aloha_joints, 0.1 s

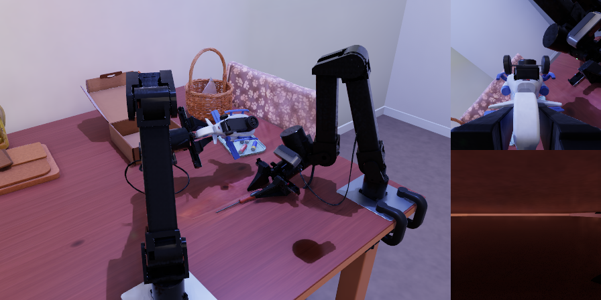R joints 32 109 12 67 -51 -23, 172 -39 15, 4 95 -30, -100 5 0, 35. L joints -24 117 53 53 71 -124, 324 -12 136, -7 -99 -7, -68 10 -72, 24. Camera -486 516 633, 71 -50 -50, -57 -82 0
[-0.425, 2.050, 0.932, 0.928, 1.231, -2.163, 0.27, 0.554, 1.904, 0.212, 1.178, -0.896, -0.407, 0.39]

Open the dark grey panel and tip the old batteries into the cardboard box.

[-0.425, 2.050, 0.932, 0.928, 1.231, -2.163, 0.00, 0.520, 1.653, 0.212, 0.908, -0.915, -0.466, 0.37]
